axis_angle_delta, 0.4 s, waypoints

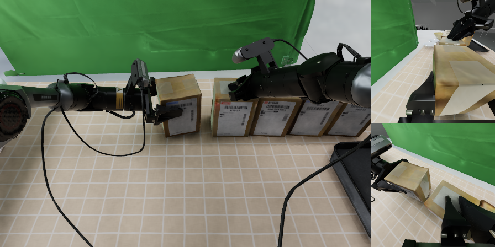R 463 -117 154, 67 44 -60, 55 -84 0, 22. L 462 41 107, 21 -94 -25, -98 -21 -1, 80. Camera 14 1 519, 67 2 -75, 0 -100 -2

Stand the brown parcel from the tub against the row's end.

right position: 0.0 0.0 0.1; rotation: 0.45 0.86 0.25 0.4; gripper: 2.2
left position: -0.4 0.6 -0.8; rotation: -0.26 0.90 -0.35 0.6; gripper: 10.0
